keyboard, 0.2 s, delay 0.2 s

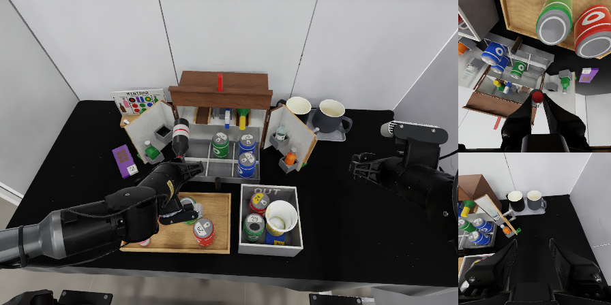R 296 403 256, 9 69 72, 99 2 -14, 61. L -118 463 285, 6 64 77, -96 26 -14, 18. Camera 638, 0 82 57, 100 0 0

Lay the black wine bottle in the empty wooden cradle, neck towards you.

R> x1 L> d5 f3 w3 i1 e2 j3 x13
